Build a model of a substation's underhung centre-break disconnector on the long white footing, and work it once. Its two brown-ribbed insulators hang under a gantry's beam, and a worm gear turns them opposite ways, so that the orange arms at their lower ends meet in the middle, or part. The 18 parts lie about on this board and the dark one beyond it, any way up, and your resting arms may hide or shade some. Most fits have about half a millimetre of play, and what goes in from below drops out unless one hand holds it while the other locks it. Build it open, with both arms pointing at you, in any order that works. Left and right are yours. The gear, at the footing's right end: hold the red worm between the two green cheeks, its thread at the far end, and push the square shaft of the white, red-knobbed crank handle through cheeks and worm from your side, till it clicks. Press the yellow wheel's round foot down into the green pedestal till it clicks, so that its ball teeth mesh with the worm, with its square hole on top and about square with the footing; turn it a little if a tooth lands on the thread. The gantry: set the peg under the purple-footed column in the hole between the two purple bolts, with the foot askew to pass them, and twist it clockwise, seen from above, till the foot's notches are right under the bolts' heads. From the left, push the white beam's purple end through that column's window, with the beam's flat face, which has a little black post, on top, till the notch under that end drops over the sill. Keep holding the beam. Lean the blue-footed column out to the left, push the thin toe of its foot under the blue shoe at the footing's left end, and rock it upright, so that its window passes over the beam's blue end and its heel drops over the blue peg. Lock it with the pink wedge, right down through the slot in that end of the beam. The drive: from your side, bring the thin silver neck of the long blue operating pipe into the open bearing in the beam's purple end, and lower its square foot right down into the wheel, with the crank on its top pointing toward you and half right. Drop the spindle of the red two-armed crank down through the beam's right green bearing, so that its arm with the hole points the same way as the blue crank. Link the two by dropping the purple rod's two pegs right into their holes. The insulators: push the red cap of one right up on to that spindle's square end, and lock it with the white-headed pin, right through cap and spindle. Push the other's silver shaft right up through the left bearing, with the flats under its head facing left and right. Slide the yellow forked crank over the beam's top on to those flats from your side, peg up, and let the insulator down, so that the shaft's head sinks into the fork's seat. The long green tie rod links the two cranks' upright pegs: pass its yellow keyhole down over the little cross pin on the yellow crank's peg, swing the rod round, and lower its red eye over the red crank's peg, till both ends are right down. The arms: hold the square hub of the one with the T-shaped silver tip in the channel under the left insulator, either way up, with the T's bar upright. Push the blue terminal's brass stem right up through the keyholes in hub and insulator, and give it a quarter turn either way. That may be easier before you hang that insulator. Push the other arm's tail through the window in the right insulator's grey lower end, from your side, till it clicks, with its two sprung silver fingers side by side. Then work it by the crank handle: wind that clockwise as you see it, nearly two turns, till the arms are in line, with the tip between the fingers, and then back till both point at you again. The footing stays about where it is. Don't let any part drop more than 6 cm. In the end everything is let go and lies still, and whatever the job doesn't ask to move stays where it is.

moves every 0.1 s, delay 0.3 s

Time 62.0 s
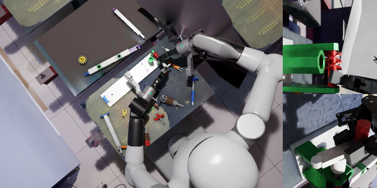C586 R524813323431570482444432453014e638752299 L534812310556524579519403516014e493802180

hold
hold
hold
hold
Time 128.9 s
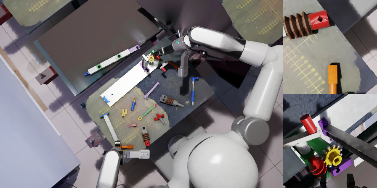C586 R522798324444582492421444477029e632731301 L474821204503600500501500400032e457732130

L517510499499501496500e497506506
L511510498
L506511499
L503510500
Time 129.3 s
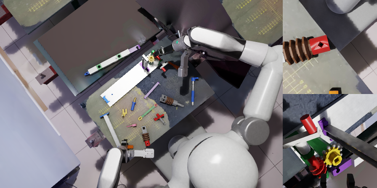C586 R522798324444582492421444477029e632731301 L482826204511599499500499400032e455732133

L501506500
L500505500
L500506500
L501508500
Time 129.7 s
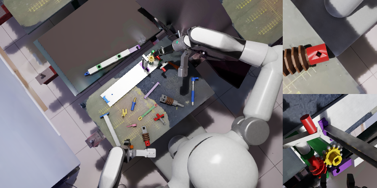C586 R522798324444582492421444477029e632731301 L484829203512599499500499400032e455733135

L501507500
L500504500
L500502500
L500501500500501500468e500505498
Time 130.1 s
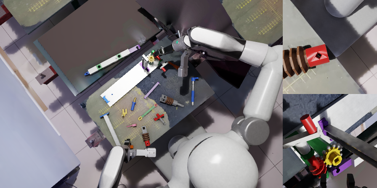C586 R522798324444582492421444477029e632731301 L485832203512599499500499400032e454734136

L500501500500501500468e500505498
L500500501500500500480
L499500501500500500485
L499500500500500500485
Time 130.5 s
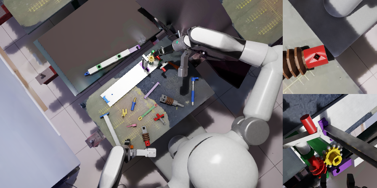C586 R522798324444582492421444477029e632731301 L485833203512599498499499400016e454734136

L499500500500500500485
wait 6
L500486500500502500490
L500471500500503500490
L500477505499511500490
L499491506498517500490
L499498505496519500490
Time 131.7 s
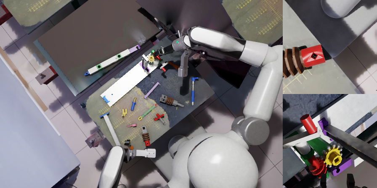C586 R522798324444582492421444477029e632731301 L485828202513599497498497400016e454734136

L499498504496520500490
L500499504496520499490
L500499504496519499490e496485528
L500500504496519500490e497483529
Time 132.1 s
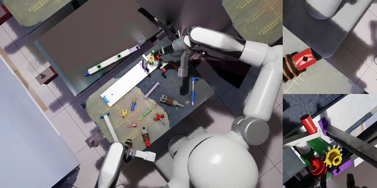C586 R522798324444582492421444477029e632731301 L484826204512599488472492404016e453731142

L498499503496520500490
L499499503496520500490
L498499503496519500490
L500500503496519500490e502486528
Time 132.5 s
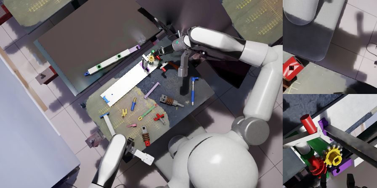C586 R522798324444582492421444477029e632731301 L484826205509597480446488417016e451727153

L500500503496519500490e503484530
L498499503496520500490
L498499504496520500490
L499500503496519500490
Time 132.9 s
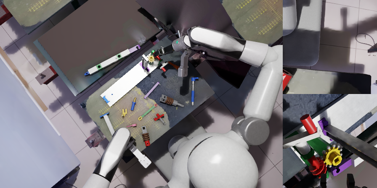C586 R522798324444582492421444477029e632731301 L484826206503596472425484435016e451724163

L500500503496519499490e507488527
L500500503495520499490e509486527
L497498503495520501490
L499499503496519500490
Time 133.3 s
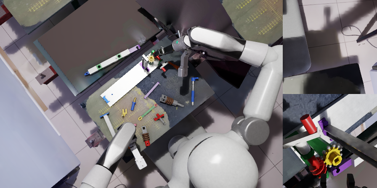C586 R522798324444582492421444477029e632731301 L484826207497594467410482459016e453721173

L500500502496519499490
L501500503496520499490e509492521
L501500503496520499490e511491522
L498499503496520500490
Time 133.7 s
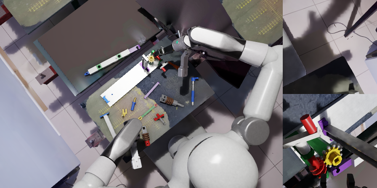C586 R522798324444582492421444477029e632731301 L483826208487592463403481487016e456718182

L499499502496519500490
L501500502495519499490
L502500502495519499490e509497517
L502501503496519499490e509496516
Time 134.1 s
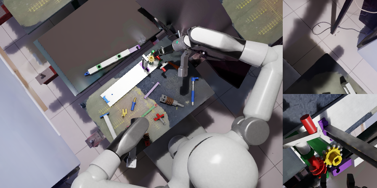C586 R522798324444582492421444477029e632731301 L482826209477590463403482516016e459717189

L499499502496520500490
L500499501495520499490
L502500501495519499490
L502500502496519499490
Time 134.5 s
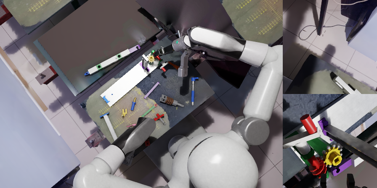C586 R522798324444582492421444477029e632731301 L482826210467588465411484543016e462716194

L498498502495520500490
L498498502495520500490
L498498502495520501490
L499498501495519500490
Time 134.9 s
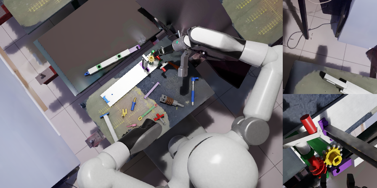C586 R522798324444582492421444477029e632731301 L483827211461587470426490567016e467713200

L499498501496519500490
L498498500496519500490e516489509
L499499500495519500490e519487510
L498503500496513501490
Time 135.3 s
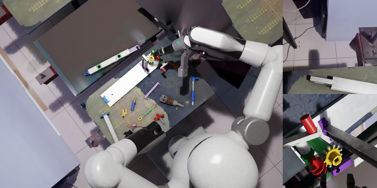C586 R522798324444582492421444477029e632731301 L482827213453585477448495585016e474708206

L499508499498507500490
L500510498499504500490
L500506498
L500505498
